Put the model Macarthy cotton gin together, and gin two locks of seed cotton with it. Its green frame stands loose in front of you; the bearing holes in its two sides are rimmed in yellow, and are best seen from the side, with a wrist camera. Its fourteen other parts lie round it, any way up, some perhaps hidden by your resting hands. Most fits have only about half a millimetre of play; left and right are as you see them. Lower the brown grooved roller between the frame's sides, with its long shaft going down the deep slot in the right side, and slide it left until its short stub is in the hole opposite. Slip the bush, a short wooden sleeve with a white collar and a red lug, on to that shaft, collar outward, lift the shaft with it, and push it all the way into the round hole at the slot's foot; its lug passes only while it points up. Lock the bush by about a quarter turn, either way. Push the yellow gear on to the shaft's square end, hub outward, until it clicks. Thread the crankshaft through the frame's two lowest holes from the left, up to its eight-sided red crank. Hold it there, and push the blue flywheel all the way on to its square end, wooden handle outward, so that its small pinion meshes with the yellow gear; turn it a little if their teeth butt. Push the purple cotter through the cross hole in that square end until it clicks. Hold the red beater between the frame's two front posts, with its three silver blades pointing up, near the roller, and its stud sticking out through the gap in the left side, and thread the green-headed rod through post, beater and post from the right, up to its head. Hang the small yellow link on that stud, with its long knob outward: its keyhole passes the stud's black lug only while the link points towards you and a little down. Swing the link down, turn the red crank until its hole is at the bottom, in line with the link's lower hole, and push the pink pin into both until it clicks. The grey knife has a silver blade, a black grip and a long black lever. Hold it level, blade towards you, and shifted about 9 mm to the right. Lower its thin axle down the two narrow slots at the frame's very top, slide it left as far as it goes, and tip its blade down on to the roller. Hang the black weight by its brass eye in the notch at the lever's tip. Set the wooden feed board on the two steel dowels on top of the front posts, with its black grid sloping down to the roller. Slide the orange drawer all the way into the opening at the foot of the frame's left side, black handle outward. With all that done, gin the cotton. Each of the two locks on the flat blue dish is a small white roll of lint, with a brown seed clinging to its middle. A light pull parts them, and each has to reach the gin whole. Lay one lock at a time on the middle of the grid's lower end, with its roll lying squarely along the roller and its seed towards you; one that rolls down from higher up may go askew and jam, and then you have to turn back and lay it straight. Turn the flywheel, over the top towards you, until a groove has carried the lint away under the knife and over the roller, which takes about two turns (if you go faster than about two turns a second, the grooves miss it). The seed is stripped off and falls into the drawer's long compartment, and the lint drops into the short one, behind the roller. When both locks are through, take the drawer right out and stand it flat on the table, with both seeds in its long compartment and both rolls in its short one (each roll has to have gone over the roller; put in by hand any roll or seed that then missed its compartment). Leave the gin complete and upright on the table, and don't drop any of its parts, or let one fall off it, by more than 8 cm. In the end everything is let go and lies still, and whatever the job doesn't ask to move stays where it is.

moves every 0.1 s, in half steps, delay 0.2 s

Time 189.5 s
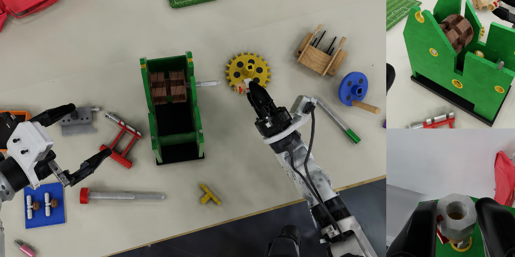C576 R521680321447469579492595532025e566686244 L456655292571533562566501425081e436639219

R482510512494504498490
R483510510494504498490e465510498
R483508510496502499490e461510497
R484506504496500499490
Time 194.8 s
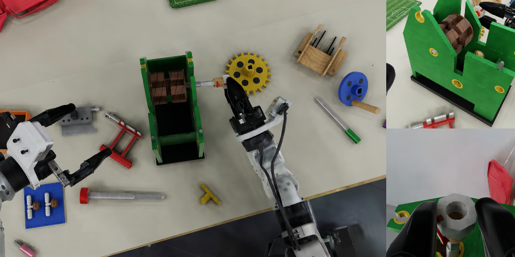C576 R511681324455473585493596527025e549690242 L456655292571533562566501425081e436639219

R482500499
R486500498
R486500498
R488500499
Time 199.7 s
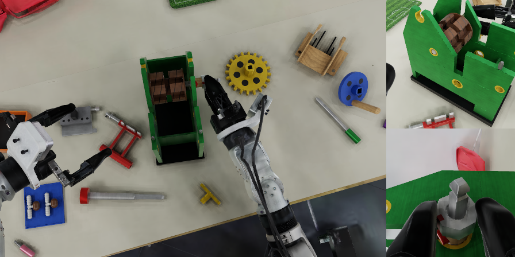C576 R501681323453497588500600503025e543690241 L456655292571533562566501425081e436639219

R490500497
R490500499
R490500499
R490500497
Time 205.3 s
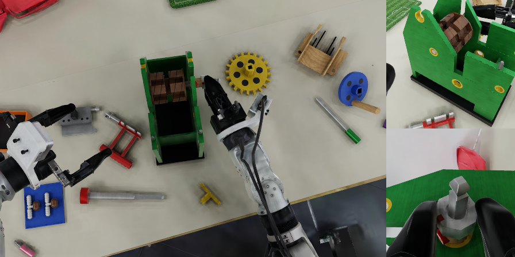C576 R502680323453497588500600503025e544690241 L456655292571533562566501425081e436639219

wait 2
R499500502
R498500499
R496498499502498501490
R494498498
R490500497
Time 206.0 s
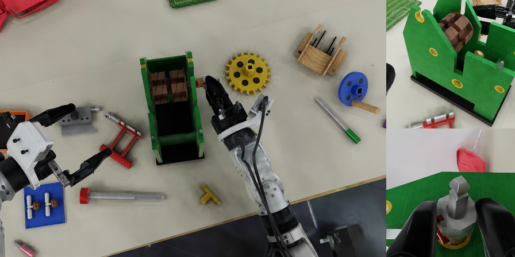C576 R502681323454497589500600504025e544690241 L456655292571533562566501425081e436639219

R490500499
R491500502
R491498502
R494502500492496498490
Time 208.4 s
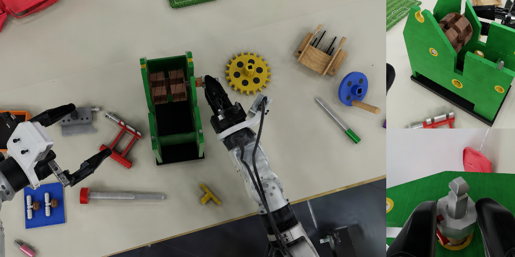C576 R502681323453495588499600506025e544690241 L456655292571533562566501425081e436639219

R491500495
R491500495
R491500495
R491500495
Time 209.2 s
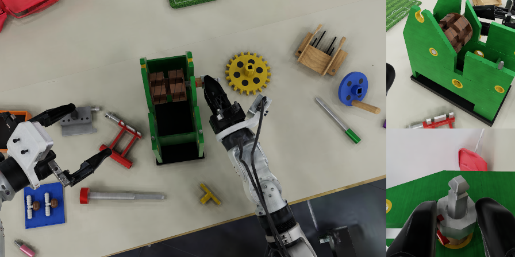C576 R501681323454496589499600504025e543690241 L456655292571533562566501425081e436639219

R492500498
R494500498
R494500498
R494500498
R494500498
R494500498
R494500498
R494500498
R493500496490496497490
R491498493480492496490
R491500493494492500490
R491498493511494505490
R491498493525496507490
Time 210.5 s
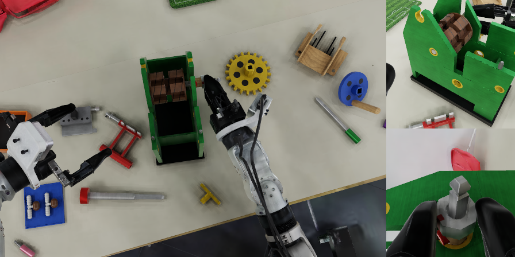C576 R501681323454503589501600498025e543690241 L456655292571533562566501425081e436639219

R491498493527496506490
R491500493510496501490
R491500495488496497490
R491500495476496495490
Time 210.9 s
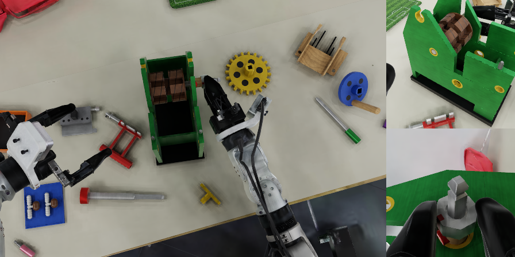C576 R501680323454490588498599510025e543690241 L456655292571533562566501425081e436639219

R491500495474496497490
R491500495494498500490
R491498495513498504490
R491498495515498504490
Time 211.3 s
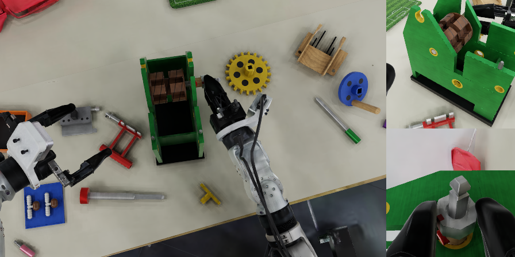C576 R501681323454502589501600498025e543690241 L456655292571533562566501425081e436639219

R491500495506496502490
R491500495
R491500495
R491500495
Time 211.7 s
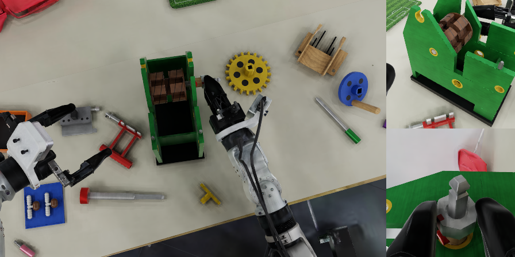C576 R501681323455496589500600504025e543690241 L456655292571533562566501425081e436639219

R491500495
R491500495
R493500496
R491500495
R491500495
R493500496
R493500496
R493500496
R493500496
R493500496
R497500497
R502500499500498500490
R508500500
R512500501
R512500503
R512500503
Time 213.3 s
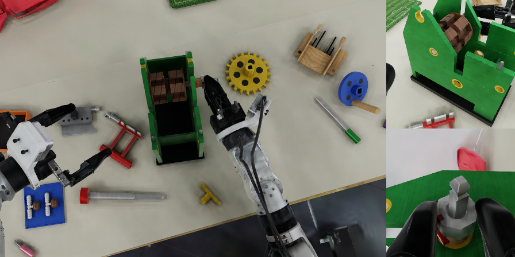C576 R501680323453497588500600504025e543690241 L456655292571533562566501425081e436639219

R512502503
R512500503
R512500503
R510500503
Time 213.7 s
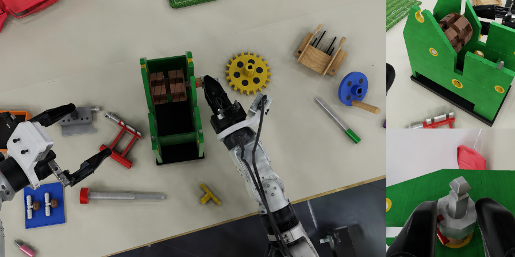C576 R501681323452497588500600504025e544690242 L456655292571533562566501425081e436639219

R510500503
R510500503
R508500502
R508500502
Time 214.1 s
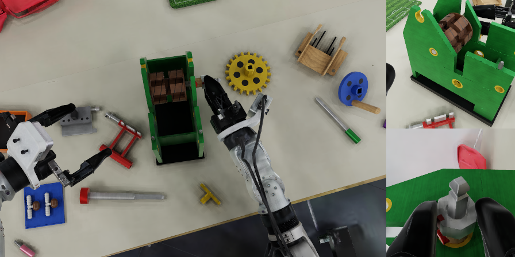C576 R501681323452497588500600504025e544690241 L456655292571533562566501425081e436639219

R506500502
R506500502
hold
hold
R500500500490500497490
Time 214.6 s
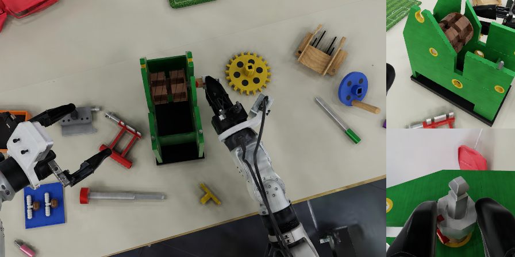C576 R502681323452496588499600504025e544690241 L456655292571533562566501425081e436639219

R498500499482498497490
R494498498484498498490
R492496498492498500490
R490498499
R488498499
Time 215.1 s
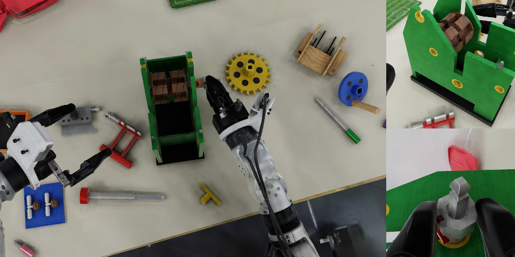C576 R502681323452504588501600496025e544690242 L456655292571533562566501425081e436639219

R488498499
R486502498
R488500497
R490500497
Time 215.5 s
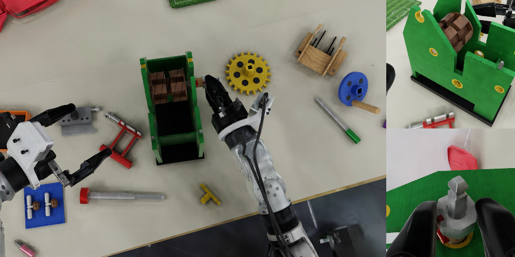C576 R502681323453504588500600495025e543690242 L456655292571533562566501425081e436639219

R492498498
R492500498
R492498498
R492498498
R492498498
R492500498
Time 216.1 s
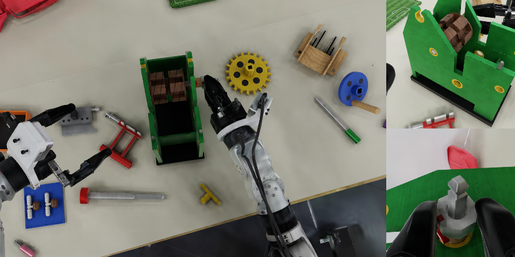C576 R501681323453504588500600495025e543690242 L456655292571533562566501425081e436639219

R492500498
R492500498
R492500498
R494500498
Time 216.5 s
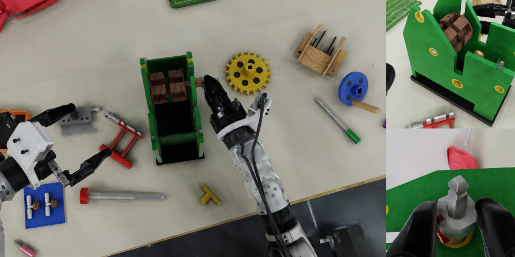C576 R501681323453504588501600495025e543690242 L456655292571533562566501425081e436639219

R494500498
R491498495492494500490
R490498493482490497490
R491498493494492500490
R491498493512492503490
R491496493526494505490
R491498493528496504490
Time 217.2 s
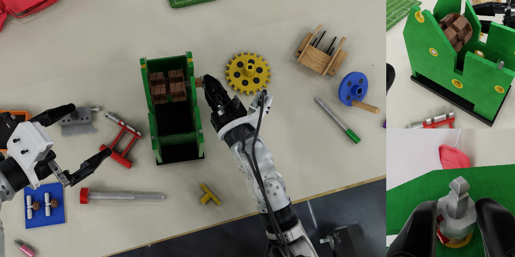C576 R501681323452507587501600492025e543690242 L456655292571533562566501425081e436639219

R491498493508496500490
R491500493488496497490
R491500495476496495490
R491500495482496499490e493498504 Le501500498
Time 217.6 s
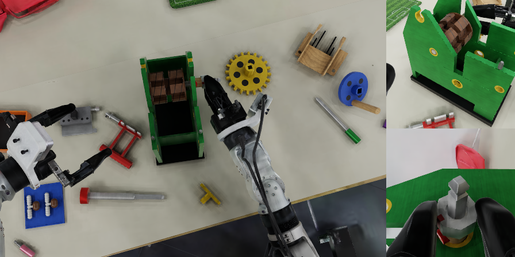C576 R501680323452500588500600501025e544690242 L456655292571533562566501425081e436639219

R491500495483496501490
R491500495499496502490
R491498495515498504490
R491498495515498504490
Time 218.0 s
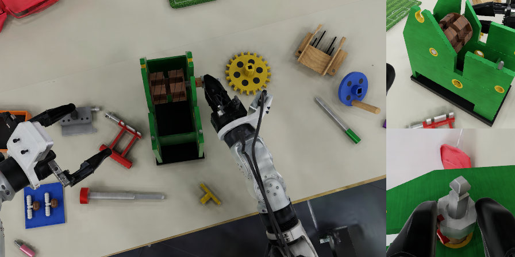C576 R501681323452510587502599490025e543690242 L456655292571533562566501425081e436639219

R491498495506498500490
R491500495
R491498495
R491500495
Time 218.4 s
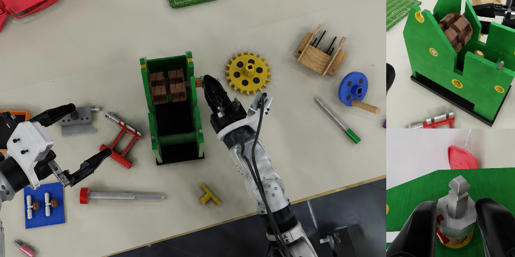C576 R501681323453504588501600496025e543690242 L456655292571533562566501425081e436639219

R491500495
R491498495
R491500495
R491500495
R491498495
R493500496
R493500496
R491500495
R493500496
R493500496
R499500498506496502490
R502500499510498503490
R508500500514498502490
R513500504516500502490
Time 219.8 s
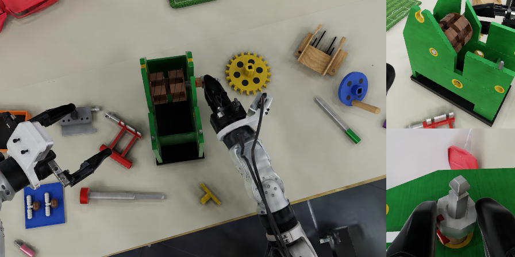C576 R501681323453503588501600497025e543690242 L456655292571533562566501425081e436639219

R512502503512500501490
R512502503506502502490
R512502501
R512502501
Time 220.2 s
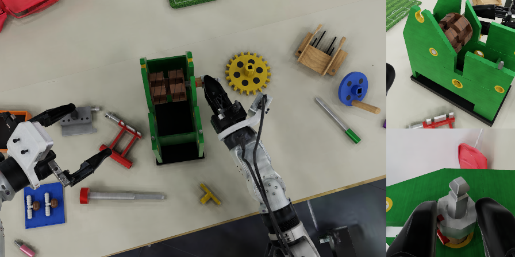C576 R501680323451496587500600505025e544690242 L456655292571533562566501425081e436639219

R512502501
R512502503
R512502503
R512502503
R510502503
R510502503
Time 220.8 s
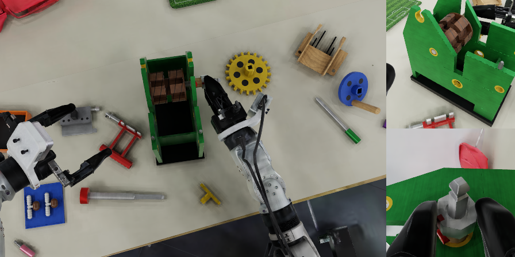C576 R501680323451495587500600505025e544690242 L456655292571533562566501425081e436639219

R510500503
R508500502
R508500502
R507500504
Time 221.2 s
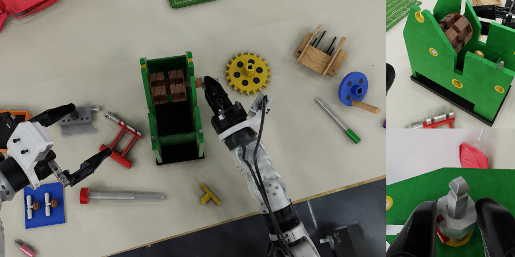C576 R502680323451495587500600505025e544690241 L456655292571533562566501425081e436639219

R507500504
R507500504
R507500504
R505500504
R506500502
R504500501
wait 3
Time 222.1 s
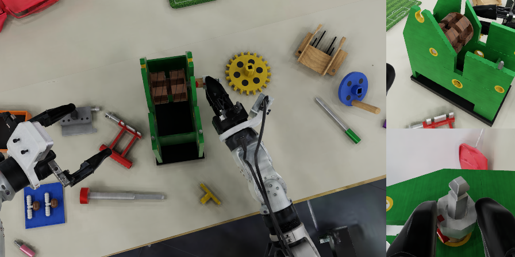C576 R502681323451495587500600505025e545690241 L456655292571533562566501425081e436639219

R499502502510498501490
R498502501520496504490
R494504500516496502490
R492502498508498500490
R490500497
R488500497
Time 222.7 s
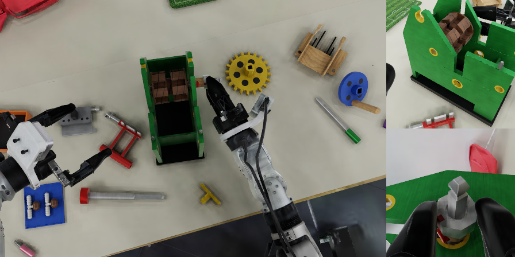C576 R502681323451487586497599513025e545690242 L456655292571533562566501425081e436639219

R488500499
R486500498
R488502499
R488502497
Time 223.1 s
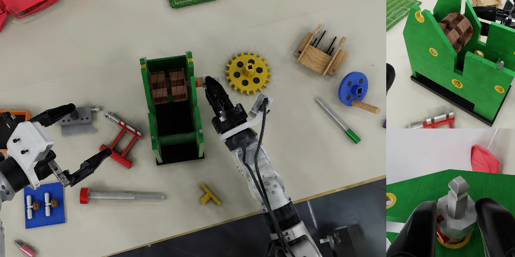C576 R502681323451486586498599514025e545690242 L456655292571533562566501425081e436639219

R488502497
R488502497
R488502497
R488502497
R490502497
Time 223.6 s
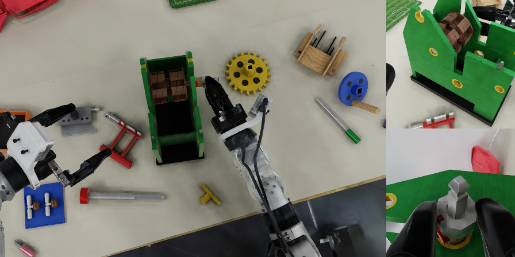C576 R502680323452486587498599515025e545690242 L456655292571533562566501425081e436639219

R490502497
R490502497
R490502497
R490502497
R490502497
R490502497
R488502497488492497490
R485502494480490496490
R485500494492490500490
R488500492512492503490
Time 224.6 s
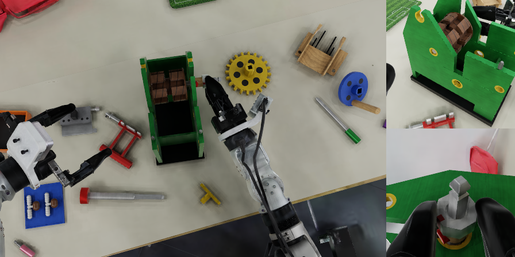C576 R502680323452489587499599512025e545690242 L456655292571533562566501425081e436639219

R488500492524494505490
R490500493526494503490
R491500495506496500490
R491502495488496497490
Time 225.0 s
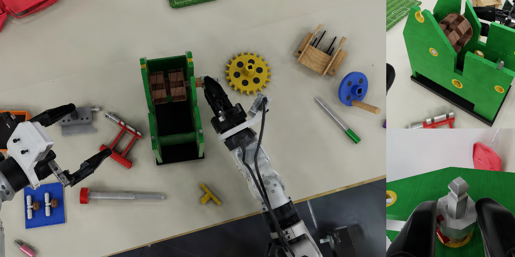C576 R501680323450484585497598517025e545690242 L456655292571533562566501425081e436639219

R491502495476496495490
R490502497472498496490
R490502497492498500490
R491502495512498503490
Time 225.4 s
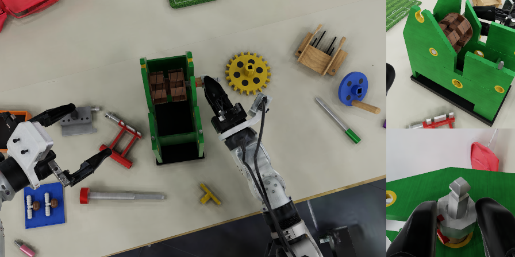C576 R501680323450491586499599511025e545690242 L456655292571533562566501425081e436639219

R491502495524498505490
R491500495526498503490
R490502497506498500490
R490504497487496496490
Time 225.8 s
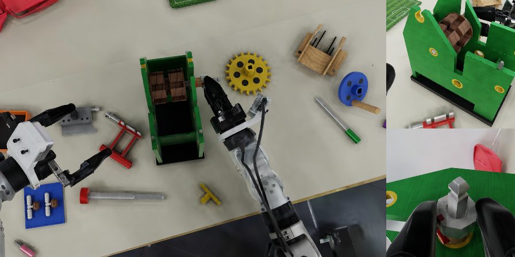C576 R501680323451481585496598520025e545690242 L456655292571533562566501425081e436639219

R490502497485496496490
R491502495490496497490
R491504495
R491504495
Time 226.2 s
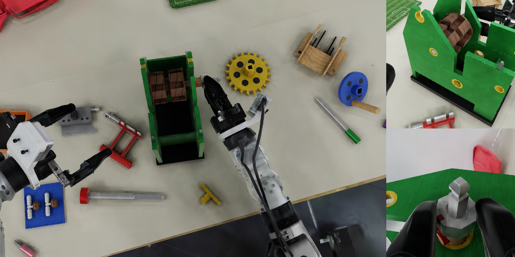C576 R501680323451486586499599516025e545690242 L456655292571533562566501425081e436639219

R491504495
R491504495
R491504495
R491504495
R493502496
R493502496
R491502495
R493504496
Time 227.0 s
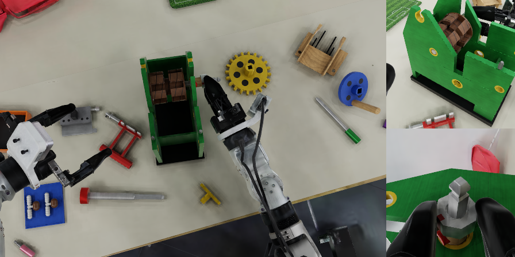C576 R501680323451486586499599515025e545690242 L456655292571533562566501425081e436639219

R493502496
R497502497494498500490
R502502499488500499490
R508502500486500498490
R512502501485502500490
